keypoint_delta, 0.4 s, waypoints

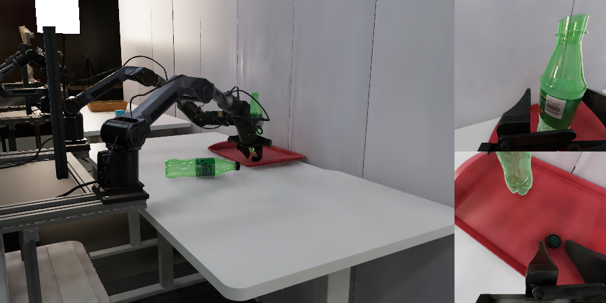R 97 349 1522, 27 83 49, 88 0 -47, 43. L 108 239 1691, 97 4 23, 23 0 -97, 91. Camera 379, 0 22 98, 100 0 0

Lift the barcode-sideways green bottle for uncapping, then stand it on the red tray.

R475416465494499503486517477 L412414470466620497486564503
